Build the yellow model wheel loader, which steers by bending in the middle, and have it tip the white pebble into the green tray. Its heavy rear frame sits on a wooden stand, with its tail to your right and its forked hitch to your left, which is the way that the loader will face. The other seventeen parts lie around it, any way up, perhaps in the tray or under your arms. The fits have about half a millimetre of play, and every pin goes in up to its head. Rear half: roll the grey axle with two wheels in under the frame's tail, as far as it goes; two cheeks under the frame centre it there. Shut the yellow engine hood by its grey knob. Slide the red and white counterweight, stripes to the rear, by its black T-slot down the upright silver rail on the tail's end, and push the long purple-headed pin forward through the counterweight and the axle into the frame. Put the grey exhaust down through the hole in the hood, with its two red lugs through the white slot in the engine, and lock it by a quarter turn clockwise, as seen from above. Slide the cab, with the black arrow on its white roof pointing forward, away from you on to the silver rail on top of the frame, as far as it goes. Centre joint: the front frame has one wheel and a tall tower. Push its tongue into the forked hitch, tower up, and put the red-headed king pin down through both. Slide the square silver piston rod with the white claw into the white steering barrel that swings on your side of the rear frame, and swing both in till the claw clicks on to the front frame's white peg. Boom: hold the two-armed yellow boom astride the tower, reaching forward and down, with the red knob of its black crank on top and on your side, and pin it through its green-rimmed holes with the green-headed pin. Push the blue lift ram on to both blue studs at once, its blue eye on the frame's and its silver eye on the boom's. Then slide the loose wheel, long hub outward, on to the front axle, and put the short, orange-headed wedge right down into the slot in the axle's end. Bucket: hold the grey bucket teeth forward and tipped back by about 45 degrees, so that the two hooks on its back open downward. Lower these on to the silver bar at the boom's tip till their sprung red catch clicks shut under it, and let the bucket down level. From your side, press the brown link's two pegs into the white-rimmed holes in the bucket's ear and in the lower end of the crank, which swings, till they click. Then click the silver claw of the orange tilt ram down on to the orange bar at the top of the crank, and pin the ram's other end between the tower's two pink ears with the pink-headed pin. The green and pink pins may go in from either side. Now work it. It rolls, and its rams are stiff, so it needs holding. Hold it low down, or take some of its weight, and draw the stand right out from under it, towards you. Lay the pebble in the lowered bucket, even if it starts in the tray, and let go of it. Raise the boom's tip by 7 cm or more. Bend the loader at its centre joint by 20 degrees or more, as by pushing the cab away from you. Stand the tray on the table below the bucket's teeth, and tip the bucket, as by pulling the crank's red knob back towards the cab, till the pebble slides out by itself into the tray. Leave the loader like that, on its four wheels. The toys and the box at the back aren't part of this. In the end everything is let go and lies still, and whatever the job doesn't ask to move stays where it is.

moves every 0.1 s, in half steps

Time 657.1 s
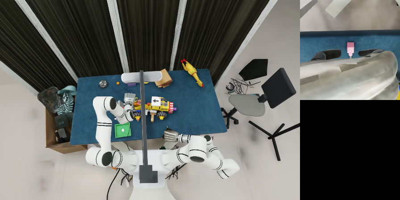C563 R536830345498592539400501494035e603761274 L468808397518598495495506600022e447697346

hold
hold
hold
hold
L500500500500500500473
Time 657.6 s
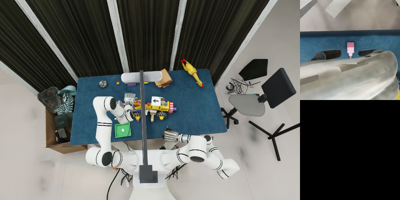C563 R536830345498592539400501494035e603761274 L468808397518598495495506600018e446698346

L500500500500500500473
L500500500500500500492
L500500500500500500492
L500500500500500500492
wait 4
L500498500500500494492
L500496500501500490492
